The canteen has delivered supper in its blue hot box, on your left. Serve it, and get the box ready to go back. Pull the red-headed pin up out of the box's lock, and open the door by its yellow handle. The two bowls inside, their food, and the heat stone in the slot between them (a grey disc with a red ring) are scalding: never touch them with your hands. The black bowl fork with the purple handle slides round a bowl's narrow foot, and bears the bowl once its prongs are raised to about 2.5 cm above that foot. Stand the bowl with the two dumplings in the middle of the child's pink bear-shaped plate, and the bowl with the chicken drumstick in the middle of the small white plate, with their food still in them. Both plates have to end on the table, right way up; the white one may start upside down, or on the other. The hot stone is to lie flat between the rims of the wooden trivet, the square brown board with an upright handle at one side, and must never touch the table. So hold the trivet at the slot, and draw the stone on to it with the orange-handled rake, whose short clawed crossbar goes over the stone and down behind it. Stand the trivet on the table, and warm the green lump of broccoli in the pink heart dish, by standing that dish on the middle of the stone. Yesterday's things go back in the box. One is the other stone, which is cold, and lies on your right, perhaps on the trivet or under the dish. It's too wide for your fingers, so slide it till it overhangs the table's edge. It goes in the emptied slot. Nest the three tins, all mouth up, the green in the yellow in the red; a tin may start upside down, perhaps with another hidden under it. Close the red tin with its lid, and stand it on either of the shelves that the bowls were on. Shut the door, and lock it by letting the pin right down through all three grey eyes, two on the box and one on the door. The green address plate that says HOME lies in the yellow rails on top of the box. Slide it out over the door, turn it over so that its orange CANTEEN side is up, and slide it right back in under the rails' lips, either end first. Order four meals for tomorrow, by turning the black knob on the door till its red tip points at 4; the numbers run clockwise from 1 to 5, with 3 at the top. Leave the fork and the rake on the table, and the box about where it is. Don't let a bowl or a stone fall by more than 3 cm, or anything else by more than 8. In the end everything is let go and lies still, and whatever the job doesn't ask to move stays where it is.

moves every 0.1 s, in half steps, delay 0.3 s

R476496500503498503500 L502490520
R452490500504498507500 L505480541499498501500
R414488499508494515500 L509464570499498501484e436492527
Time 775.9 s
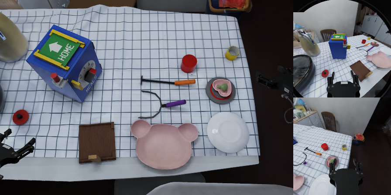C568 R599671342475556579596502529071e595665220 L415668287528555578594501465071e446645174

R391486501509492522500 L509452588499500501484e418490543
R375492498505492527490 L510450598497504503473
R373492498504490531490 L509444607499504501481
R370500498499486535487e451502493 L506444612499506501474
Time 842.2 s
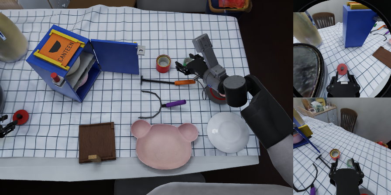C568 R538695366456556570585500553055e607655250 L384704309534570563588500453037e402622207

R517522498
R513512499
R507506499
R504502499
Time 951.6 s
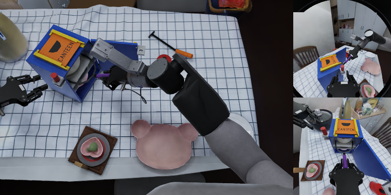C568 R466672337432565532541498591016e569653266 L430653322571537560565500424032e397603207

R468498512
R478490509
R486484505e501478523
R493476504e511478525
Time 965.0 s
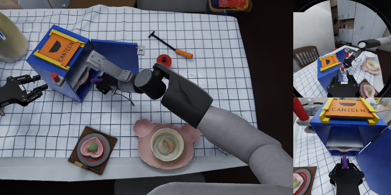C568 R459694343430563533541498591016e570646274 L430653322571537560565500424032e397603207

R548500479e557508486
R548500476e556506485
R550502477
R548504476
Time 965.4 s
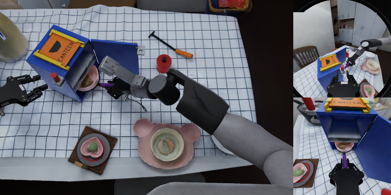C568 R468694338430563533541498591016e581649271 L430653322571537560565500424032e397603207

R550502477
R545500479
R541500480
R531500483
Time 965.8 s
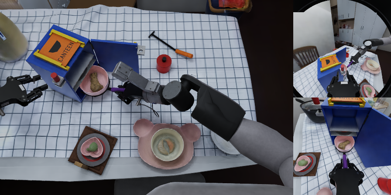C568 R478694334430563533541498591016e591650268 L430653322571537560565500424032e397603207

R523500487
R512498492
R506498498
hold
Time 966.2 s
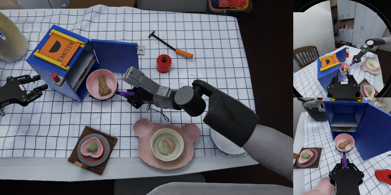C568 R485695331430563533541498591016e598651264 L430653322571537560565500424032e397603207

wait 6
R522494491500496500490
R544488483
R572484479501496499490
R585480472500492500490
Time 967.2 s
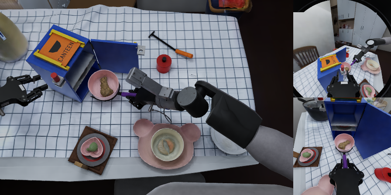C568 R487694330429563532541499591016e601650263 L430653322571537560565500424032e397603207

R595482474499494499490
R596484476500496497490
R594486473e571468450
R597488473500498497490e567466446
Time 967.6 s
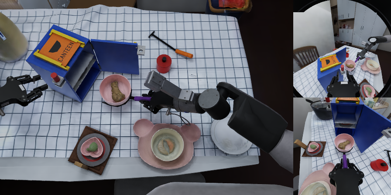C568 R501690324428563529536499593016e614646258 L430653322571537560565500424032e397603207

R595492472
R597494473
R598498472
R600502471
